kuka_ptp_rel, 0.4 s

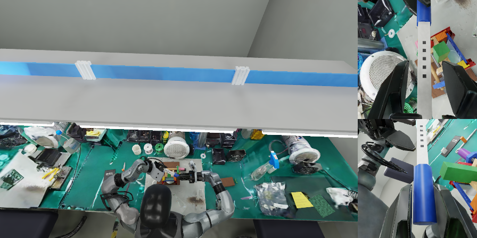R joints -56 -73 36 0 101 48 63, 235 -62 230, -7 100 -7, 59 -1 -81, 19. L joints -93 69 -41 -28 -33 34 -68, 253 22 263, 18 -66 -73, -74 40 -54, 35. Camera -48 -66 1090, 64 3 -76, 7 -100 2

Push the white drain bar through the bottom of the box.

R: GRIP(0.0)
L: PTP_REL {A1 0.24, A2 -0.87, A3 -0.72, A4 -0.28, A5 0.56, A6 0.42, A7 0.95}
L: GRIP(36.4)
